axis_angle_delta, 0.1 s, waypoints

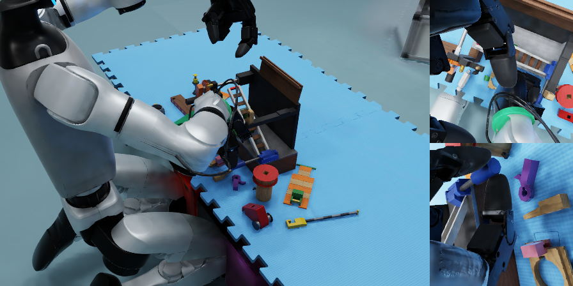R 294 -126 62, 14 -76 -64, 26 65 -71, 12, tips 8 77 123, 4 98 117, -42 46 51. L 328 -46 295, -60 -57 -56, -77 21 61, 51, tips -8 -57 130, -9 -116 125, -46 -48 60. Camera -94 -681 655, 41 67 -62, 85 -53 0

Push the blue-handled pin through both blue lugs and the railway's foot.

right position: 0.9 -0.1 0.0; rotation: 0.07 0.98 -0.17 0.4; gripper: 0.0; thumb: 0.0 0.0 0.0; index: 0.0 0.1 0.0; middle: 0.0 0.0 0.0
left position: 0.1 0.0 -0.1; rotation: 0.56 -0.16 -0.81 0.2; gripper: 5.7; thumb: 0.0 -0.1 0.0; index: 0.0 0.1 0.0
